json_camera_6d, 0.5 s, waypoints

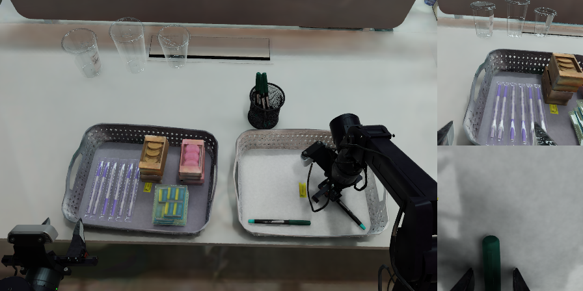R 277 111 917, -1 50 87, 79 -53 31, 28. L -300 152 725, 3 -72 69, 100 -1 -5, 61. Camera 870, 1 -49 -87
{"right": {"position": [0.277, 0.111, 0.917], "rotation": [-0.611, -0.689, 0.391, 0.792, -0.526, 0.311], "gripper": 0.028}, "left": {"position": [-0.300, 0.152, 0.725], "rotation": [-0.044, -0.689, -0.724, 0.999, -0.009, -0.052], "gripper": 0.061}}

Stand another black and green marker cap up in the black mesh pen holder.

{"right": {"position": [0.276, 0.112, 0.919], "rotation": [-0.609, -0.690, 0.392, 0.793, -0.525, 0.310], "gripper": 0.001}, "left": {"position": [-0.300, 0.152, 0.725], "rotation": [-0.043, -0.687, -0.725, 0.999, -0.011, -0.049], "gripper": 0.062}}
